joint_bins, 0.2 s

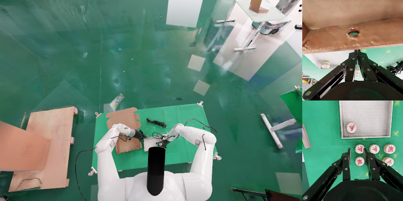R joints 96 -61 -87 83 -103 -65 53, 323 -93 54, -3 26 -96, 100 0 -4, 31. L joints -91 69 79 -40 81 59 173, 410 56 25, 1 -45 -89, 100 2 0, 2. Camera 55 0 1442, 48 -2 -88, -7 -100 -2

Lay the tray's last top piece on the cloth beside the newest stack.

129 114 126 128 122 125 143 77 128 128 128 128 128 128 128 0
